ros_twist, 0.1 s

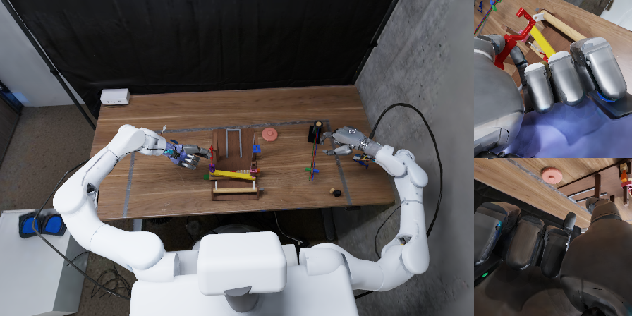R 492 -369 274, 16 39 -91, -95 -20 -25, 21, tips -59 -151 235, -56 -178 235, -27 -148 136, -6 -149 133, 15 -156 127. L 490 92 239, -26 -96 -11, 6 10 -99, 8, tips -49 164 224, -50 180 226, -23 156 128, -5 159 123, 14 165 116. Camera -113 17 1304, 48 -2 -87, -4 -100 0

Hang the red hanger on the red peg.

right_twist: {linear: {x: 0.000, y: 0.000, z: 0.000}, angular: {x: 0.00, y: 0.00, z: 0.00}}
right_gripper: {position: 0.023}
right_thumb: {thumb_x: 0.000, thumb_y: 0.000, thumb_z: 0.000}
right_index: {index_x: 0.000, index_y: 0.000, index_z: 0.000}
right_middle: {middle_x: 0.000, middle_y: 0.000, middle_z: 0.000}
right_ring: {ring_x: 0.000, ring_y: 0.000, ring_z: 0.000}
right_little: {little_x: 0.000, little_y: 0.000, little_z: 0.000}
left_twist: {linear: {x: 0.000, y: -0.004, z: -0.020}, angular: {x: 0.02, y: -0.63, z: 0.00}}
left_gripper: {position: 0.000}
left_thumb: {thumb_x: 0.000, thumb_y: 0.000, thumb_z: 0.000}
left_index: {index_x: 0.000, index_y: 0.000, index_z: 0.000}
left_middle: {middle_x: 0.000, middle_y: 0.000, middle_z: 0.000}
left_ring: {ring_x: 0.000, ring_y: 0.000, ring_z: 0.000}
left_little: {little_x: 0.000, little_y: 0.000, little_z: 0.000}
